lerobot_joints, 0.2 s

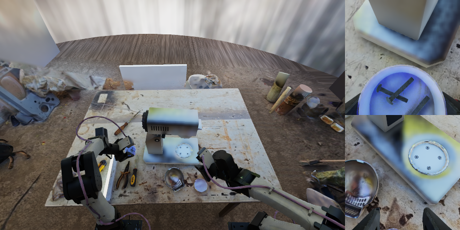R joints 42 67 40 -12 -3 -3, 253 -70 179, 53 55 -64, 72 -69 0, 36. L joints 18 103 64 -42 42 78, 361 308 107, 33 -59 -74, -89 -45 -4, 61. Camera -86 46 924, 66 2 -75, 2 -100 -1
{"right_j1.pos": 41.9, "right_j2.pos": 67.5, "right_j3.pos": 39.6, "right_j4.pos": -12.2, "right_j5.pos": -3.3, "right_j6.pos": -2.8, "right_grip.pos": 40, "left_j1.pos": 17.6, "left_j2.pos": 102.8, "left_j3.pos": 64.5, "left_j4.pos": -41.5, "left_j5.pos": 41.5, "left_j6.pos": 77.9, "left_grip.pos": 68}

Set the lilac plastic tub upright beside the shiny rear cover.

{"right_j1.pos": 41.9, "right_j2.pos": 67.5, "right_j3.pos": 39.6, "right_j4.pos": -12.2, "right_j5.pos": -3.3, "right_j6.pos": -2.8, "right_grip.pos": 40, "left_j1.pos": 17.5, "left_j2.pos": 98.2, "left_j3.pos": 58.9, "left_j4.pos": -48.1, "left_j5.pos": 43.5, "left_j6.pos": 86.3, "left_grip.pos": 63}
